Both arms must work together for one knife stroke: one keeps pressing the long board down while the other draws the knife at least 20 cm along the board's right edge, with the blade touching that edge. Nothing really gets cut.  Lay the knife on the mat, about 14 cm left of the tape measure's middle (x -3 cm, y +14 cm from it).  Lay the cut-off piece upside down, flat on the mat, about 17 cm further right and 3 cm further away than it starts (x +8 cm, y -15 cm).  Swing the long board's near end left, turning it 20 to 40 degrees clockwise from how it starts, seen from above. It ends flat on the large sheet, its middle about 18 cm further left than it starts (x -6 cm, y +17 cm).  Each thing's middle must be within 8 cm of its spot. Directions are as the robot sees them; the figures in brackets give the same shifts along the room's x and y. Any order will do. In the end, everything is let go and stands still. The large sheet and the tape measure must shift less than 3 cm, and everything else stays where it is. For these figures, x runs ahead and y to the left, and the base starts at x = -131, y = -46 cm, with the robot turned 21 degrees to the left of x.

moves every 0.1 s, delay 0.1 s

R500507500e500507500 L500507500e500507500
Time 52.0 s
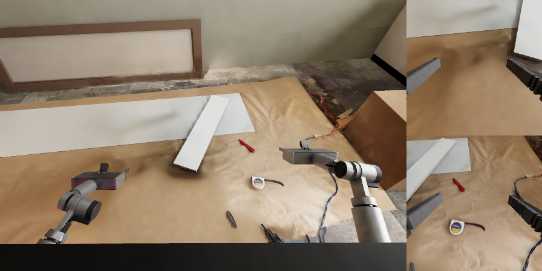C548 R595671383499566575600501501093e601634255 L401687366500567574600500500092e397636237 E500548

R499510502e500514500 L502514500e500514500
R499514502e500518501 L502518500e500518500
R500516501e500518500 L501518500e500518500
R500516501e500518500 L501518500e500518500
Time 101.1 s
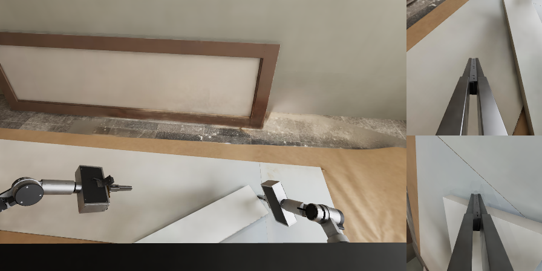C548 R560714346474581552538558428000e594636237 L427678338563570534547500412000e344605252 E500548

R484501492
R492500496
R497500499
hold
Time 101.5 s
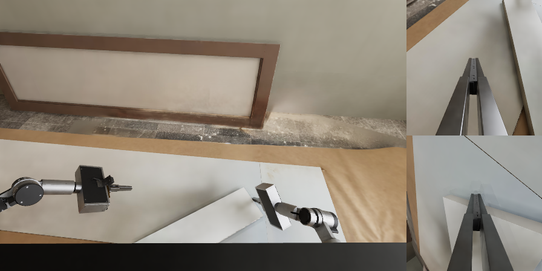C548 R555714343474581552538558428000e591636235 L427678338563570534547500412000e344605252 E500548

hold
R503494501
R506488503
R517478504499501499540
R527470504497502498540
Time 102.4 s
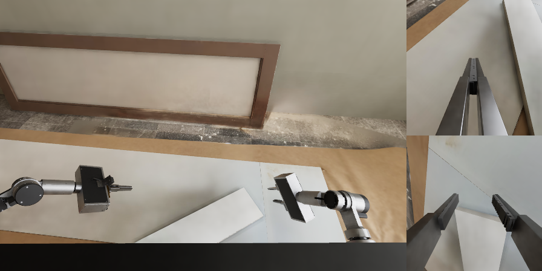C548 R577695341483589541535545417060e599635240 L427678338563570534547500412000e344605252 E500548

R560476488489508494532
R561479489489508494519
R562485489489508494506
R562490489489508494500
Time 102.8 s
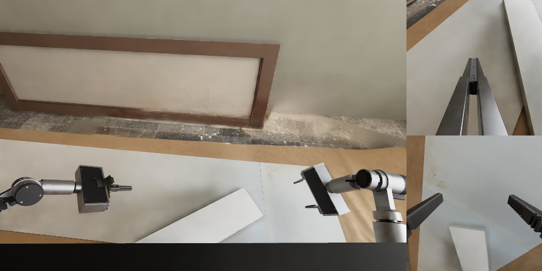C548 R600687336494596529528529409092e607633247 L427678338563570534547500412000e344605252 E500548

R562496491489508494500
R562501491489508494500
R563504491489508494500
R560507492489507494500
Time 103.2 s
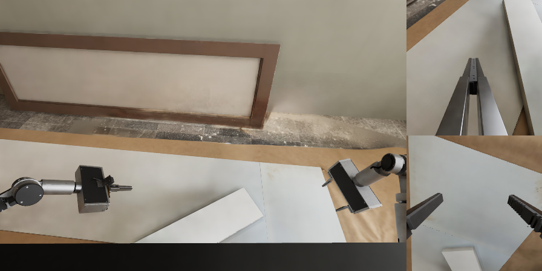C548 R631686332507599510517508402092e618628257 L427678338563570534547500412000e344605252 E500548

R554508492490507495500
R548507493492506496500
R533505495495504497500
R521503497496503498500
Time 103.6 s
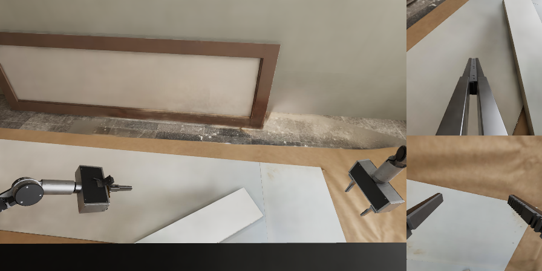C548 R651689328514599496508495400092e624623264 L427678338563570534547500412000e344605252 E500548

R510501500
R502500501
hold
hold
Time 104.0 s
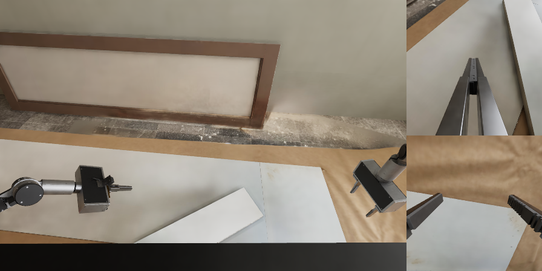C548 R653689328514599494507493400092e625622266 L427678338563570534547500412000e344605252 E500548

hold
R500508500
R500516501
R499528501
R497538502501499499500
R497540502
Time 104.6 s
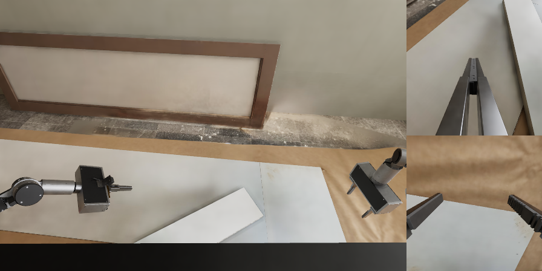C548 R653698330515599496507494400092e624622266 L427678338563570534547500412000e344605252 E500548

R497540502
R496530501
R496520500
R498510500
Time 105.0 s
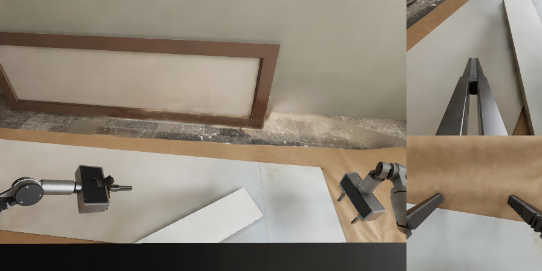C548 R652713330516599496508494401092e621624266 L427678338563570534547500412000e344605252 E500548

R500502500
hold
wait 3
R500502500
R500503500
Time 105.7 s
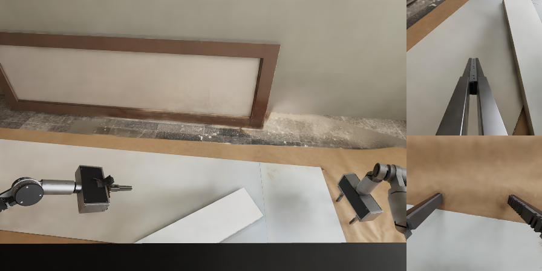C548 R652714330516599496508494400092e621624267 L427678338563570534547500412000e344605252 E500548

R500504500
R500504500
R499502500
hold
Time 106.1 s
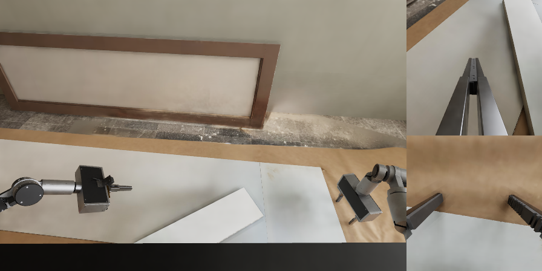C548 R652715329516599496508494400092e621623267 L427678338563570534547500412000e344605252 E500548

hold
hold
R500502500
R500503500
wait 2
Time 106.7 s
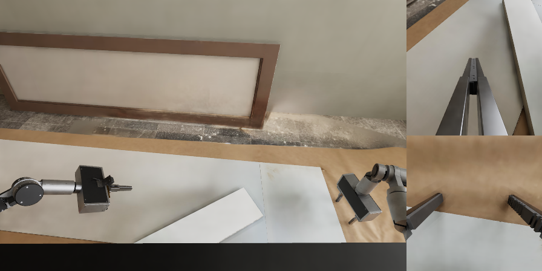C548 R652715330516599495509494401092e620623268 L427678338563570534547500412000e344605252 E500548

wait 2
R498500501
R495499501500502501500
R494500501500502502500
R495501500500502503500
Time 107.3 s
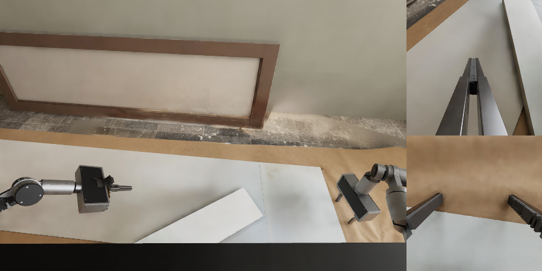C548 R651716330515599495506494400092e620623268 L427678338563570534547500412000e344605252 E500548

R495501500500502503500
R495500501500502503500
R495500500500502503500
R494501500500502503500
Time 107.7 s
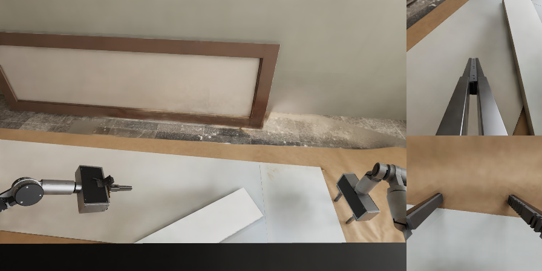C548 R649716330511599495503495400092e620623269 L427678338563570534547500412000e344605252 E500548

R495501500500502502500
R495500500500502502500
R495501500500501503500
R496501500500501503500
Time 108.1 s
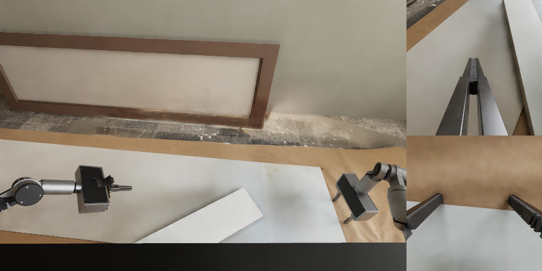C548 R648716330508600495500495400092e620623269 L427678338563570534547500412000e344605252 E500548

R497500500
hold
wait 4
R498500500500500502500
R498500500501500504500
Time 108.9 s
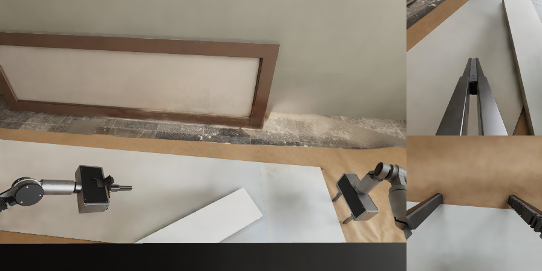C548 R647716330506600495498495400092e621622269 L427678338563570534547500412000e344605252 E500548

R498499500503499503500
R498499500503499502500
R499499500503500503500
R499499500503500503500
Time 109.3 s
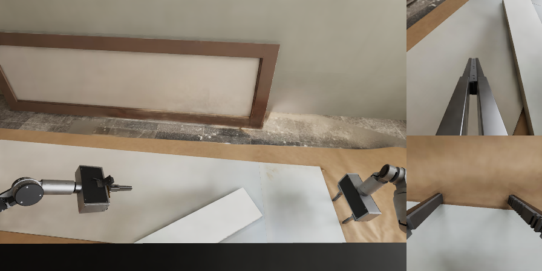C548 R646715330501600498498498400092e622623267 L427678338563570534547500412000e344605252 E500548

R499499500503500503500
R498499500504500503500
R499499500504500503500
R499500499503500505500
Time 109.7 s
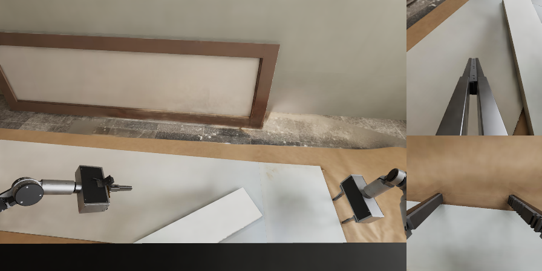C548 R646715330497600504497504400092e623624263 L427678338563570534547500412000e344605252 E500548

R499499500503500505500
R498499500503500505500
R498499500503500505500
R498499500504500505500
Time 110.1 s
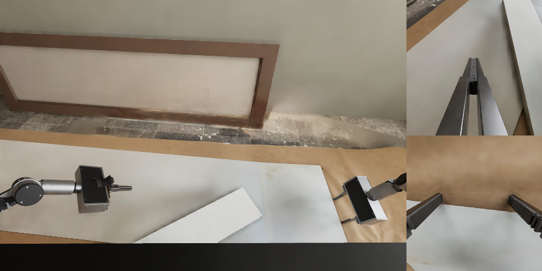C548 R646714330489599509496509400092e624624261 L427678338563570534547500412000e344605252 E500548

R499499500504500505500
R499499500504500504500
R498498500505501504500
R498498500505501504500
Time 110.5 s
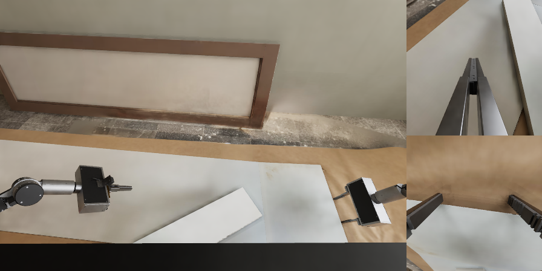C548 R645714331483597515495514401092e626624259 L427678338563570534547500412000e344605252 E500548

R498498500504500504500
R497498500503502504500
R497499500503503504500
R498499500503503504500
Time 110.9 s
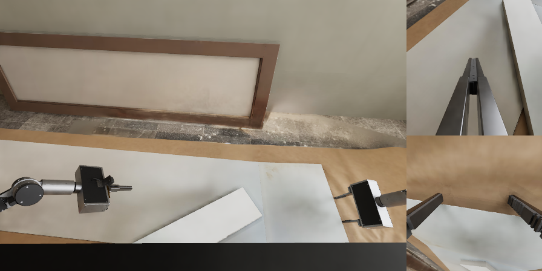C548 R645713331478595521491519402092e626625256 L427678338563570534547500412000e344605252 E500548

R497499500502503504500
R498497500503503506500
R499495501505503508500
R499493501506503509500
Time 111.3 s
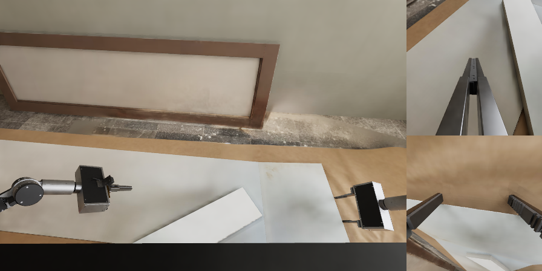C548 R644712331471592527484523404092e627624254 L427678338563570534547500412000e344605252 E500548

R500493501505502509500
R501492501505502508500
R502491501506504509500
R501488500507505510500
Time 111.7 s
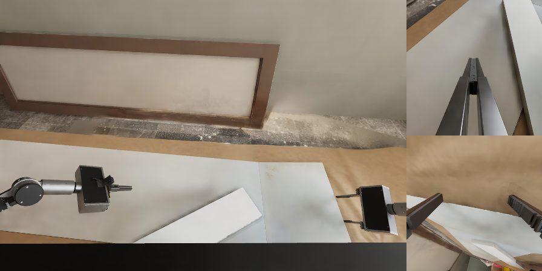C548 R643708331460585535479529407092e630623253 L427678338563570534547500412000e344605252 E500548

R502485500507505510500
R502487500507504509500
R502489499506504508500
R502494499503503504500
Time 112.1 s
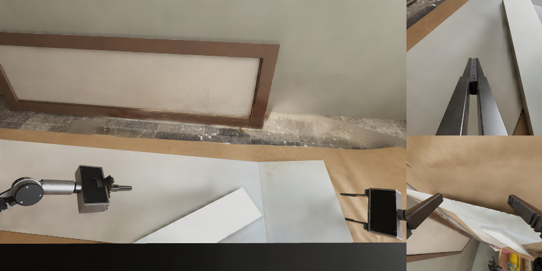C548 R643703332451574547469535412092e632622251 L427678338563570534547500412000e344605252 E500548

hold
hold
hold
hold
R497493501500500503500
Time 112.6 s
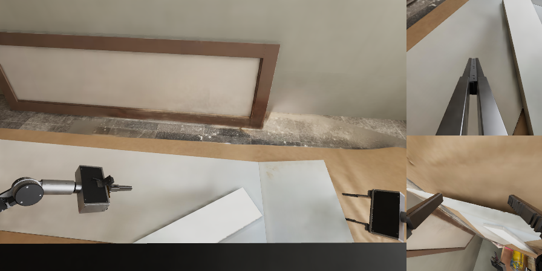C548 R643702331450572549466536413092e633622250 L427678338563570534547500412000e344605252 E500548

R495486502501501505500
R493479501503501505500
R490474502504500506500
R490479501506495501500
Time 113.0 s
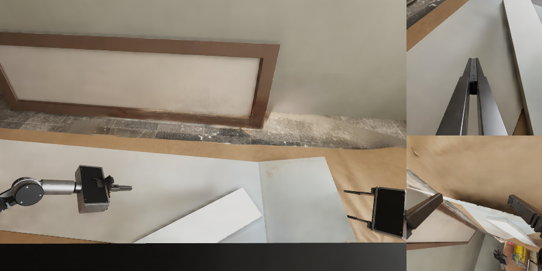C548 R641694332446567551463536414092e632622249 L427678338563570534547500412000e344605252 E500548

R490483501510490495500
R489485500512487491500
R488486499513486490500
R488486498514485490490
